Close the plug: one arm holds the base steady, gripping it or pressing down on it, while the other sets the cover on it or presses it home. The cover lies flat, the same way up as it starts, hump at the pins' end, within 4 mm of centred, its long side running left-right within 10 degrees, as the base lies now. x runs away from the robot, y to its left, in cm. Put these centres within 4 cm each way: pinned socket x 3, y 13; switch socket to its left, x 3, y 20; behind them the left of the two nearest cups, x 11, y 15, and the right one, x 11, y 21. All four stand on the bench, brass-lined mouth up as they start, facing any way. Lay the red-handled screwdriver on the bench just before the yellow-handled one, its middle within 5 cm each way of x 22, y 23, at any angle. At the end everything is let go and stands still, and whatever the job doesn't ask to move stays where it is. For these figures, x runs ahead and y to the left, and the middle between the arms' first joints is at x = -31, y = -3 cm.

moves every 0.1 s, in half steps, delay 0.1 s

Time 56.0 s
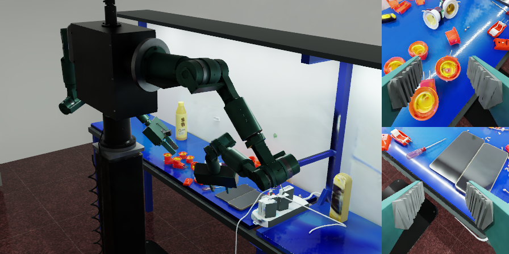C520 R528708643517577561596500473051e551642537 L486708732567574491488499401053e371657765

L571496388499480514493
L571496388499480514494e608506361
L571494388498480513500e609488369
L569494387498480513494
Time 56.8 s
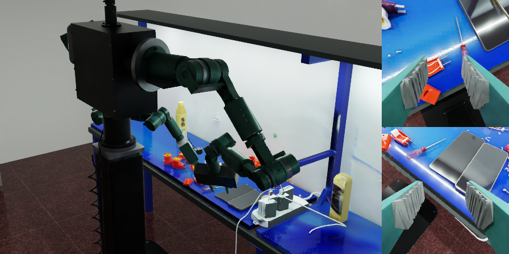C520 R528708643517577561596500473051e551642537 L512711686549587507519497402040e419649723

L539524459503492507500
L525510486503496502500
L514500508506498502500e538456505
L506498502
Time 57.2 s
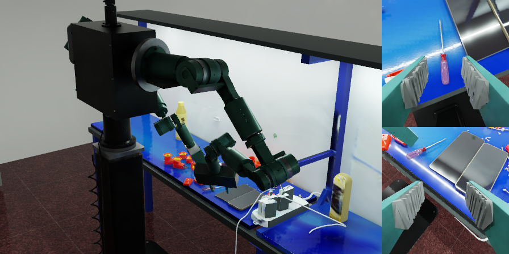C520 R528708643517577561596500473051e551642537 L520714679545589511525499403040e450627727

hold
hold
L497524500496498499500
L494548498491496499500
L494548498
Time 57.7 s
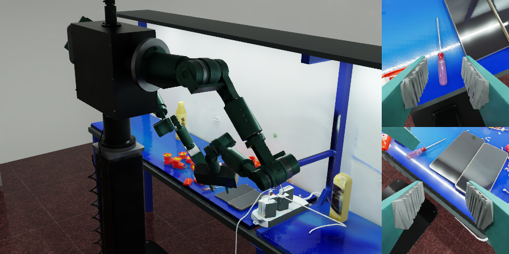C520 R528708643517577561596500473051e551642537 L519718678546589508526495404040e449628727

L498542499
L500524500500500500466
L500508497502500501466
L500502500502500501476
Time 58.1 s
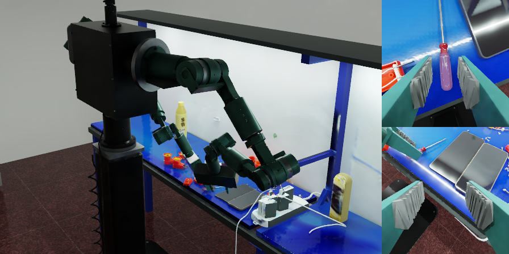C520 R528708643517577561596500473051e551642537 L518725679545589507526494404019e447630726

L500500500502498501487
L500500500502498501491
L501500498502498501491
R489500515 L500468500500500500491
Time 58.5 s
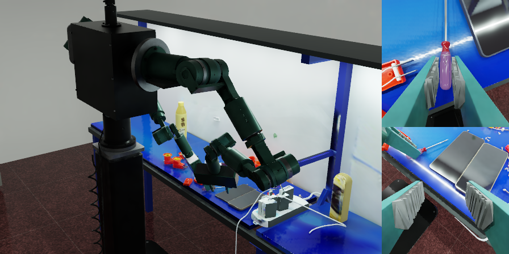C520 R528708643517577561596500473051e550644539 L518725679545589507526494404015e448629728

R478500531 L500434500
R463498552 L499428539501506498490
R451498568 L492430576501512498490
R444498578 L489464611503518500490
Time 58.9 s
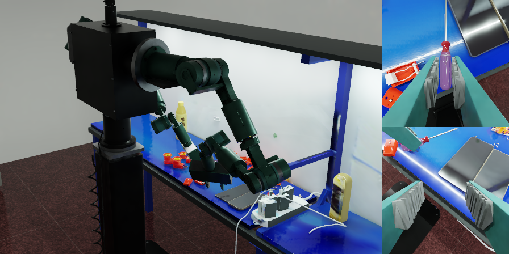C520 R523708652518577562596500473051e545649545 L517712682546589505522494403015e451627739

R442498581e448540583 L486492628503522500490e472512648
R442496581e448534586 L483502636503520500490e455514645
R442496581 L481504632502520501490
R442504581 L481502632502522501490
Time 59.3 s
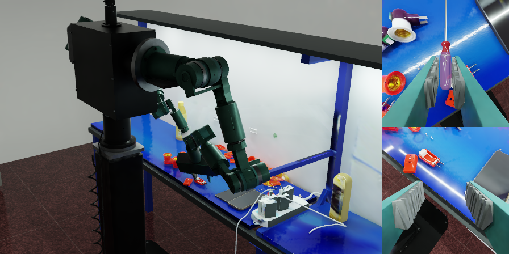C520 R511708669518577562596500473051e533657562 L514709709546589499505496400015e447626769

R442510581 L482502635503522500490
R447522573502500501496 L483500633503520500490e431480610
R452534567 L481500632502520501490e426478599
R466530547 L480502631500520500490
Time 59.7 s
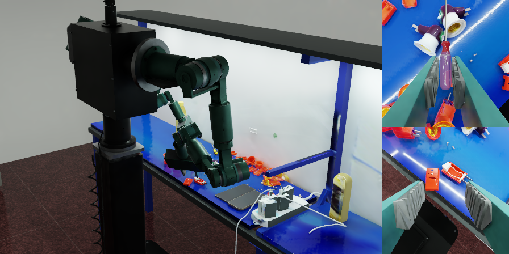C520 R498714686518577562596500473048e520661577 L510709740545589491485498401015e433619797

R475522531 L481502632501520498490
R489512515 L481500632503522500490
R498502503 L483500630502522501490
L484504629500518500490
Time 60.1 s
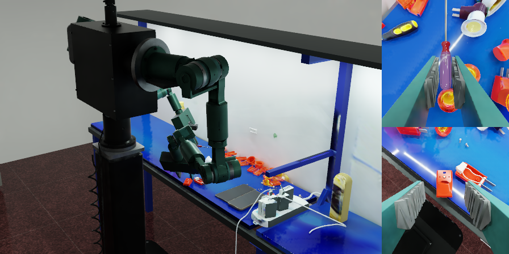C520 R495717690517577562596500473048e515661582 L505710767543589484467499406015e423609812

L486506625501518498490e484442533
L492540580500512500490e504486505
L497572535
L496566505
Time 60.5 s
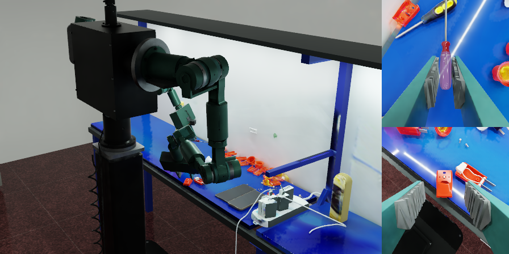C520 R495717690517577562596500473048e515661582 L504716787543589481459500409015e421602816

L498548499
L500522497
L498506499
hold
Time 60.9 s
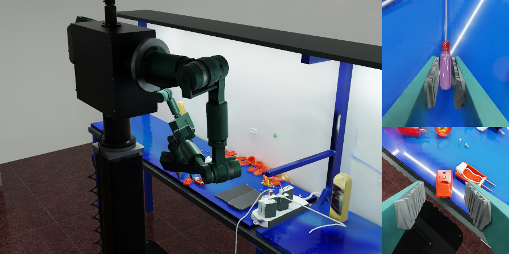C520 R495717690517577562596500473048e515661582 L502725786541589481459499409015e424607813

hold
hold
R504522515 L500482500500502500517
R508542530 L500464500500500500517
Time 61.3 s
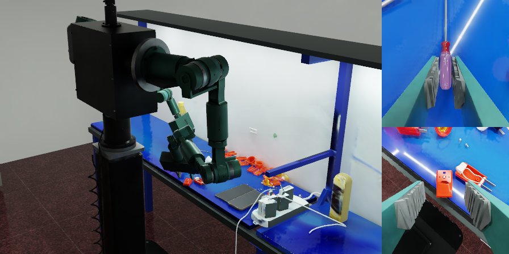C520 R495718691517577562596500473048e515661582 L502724786541589480459499409018e424606813

R505532524 L501436496501500498511
R502520511 L501414491503504500500
R500512503498502499470 L503438448505512504500
R500504500498502499470 L505468405505518506500
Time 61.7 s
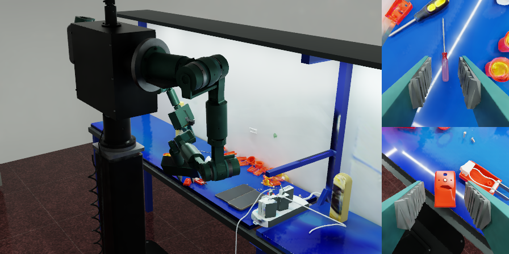C520 R496724695518577562596499473038e515660585 L503709782540590481456501410031e423600816

R504472498500494500480 L505488383507522507508e542518469
R512446494500486500491 L506496379507522507508e553526457
R537466480500464500491 L503500376507522507507
R559490469500442500491 L502500378507524507500
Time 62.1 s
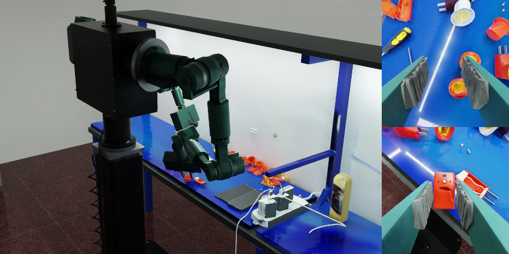C520 R497717694511577563598500482028e523658585 L504707759533592479444502417040e431601810

R572498465500438500490 L504500377507524507505
R577502465500440500490 L504500377507522507500
R571502467500440500490 L504502377507522507506
R562502466498444499490 L503504379507522507500e561516406
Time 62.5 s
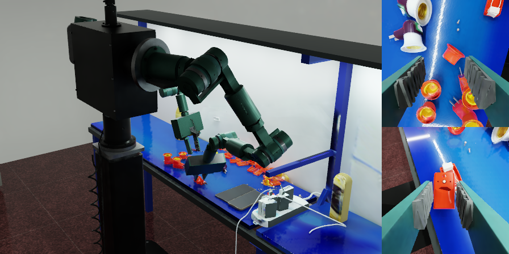C520 R510717686480577561595500530028e559643582 L504708732523595479430502428048e446603795

R549498483498470499490e562432517 L501502430504514505500e529516447
R531498491499484502490e525468503 L500518436504512505500
R525500486500478500490 L502538412507518507500
R516498492499488502490 L499538416504518508500
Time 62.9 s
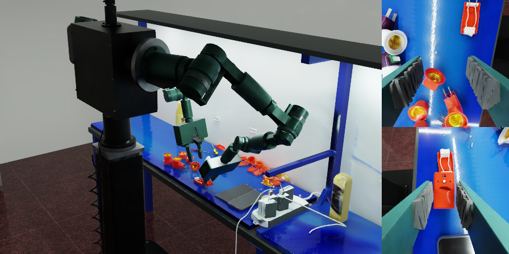C520 R519717681465577554584500554028e574628585 L506711715516597482422502438051e455605779

R506500499 L499534443504512505500
L497518473
L499504492e497510498
hold
